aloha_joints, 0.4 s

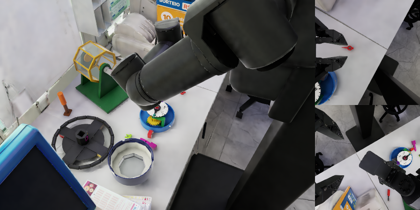R joints -77 -88 99 -161 -111 70 -46, 105 -230 243, 4 7 -100, 87 -49 0, 96. L joints -48 6 -96 -90 -32 24 -75, 218 -133 63, -16 -9 -98, -46 89 -1, 32. Camera -21 596 847, 27 -58 -77, -90 -43 0
[-0.833, 0.112, -1.671, -1.569, -0.552, 0.427, -1.309, 0.31, -1.345, -1.530, 1.722, -2.814, -1.943, 1.220, -0.810, 0.93]

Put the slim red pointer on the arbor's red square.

[-0.826, 0.065, -1.691, -1.503, -0.557, 0.396, -1.290, 0.31, -1.345, -1.530, 1.722, -2.814, -1.943, 1.220, -0.810, 0.93]
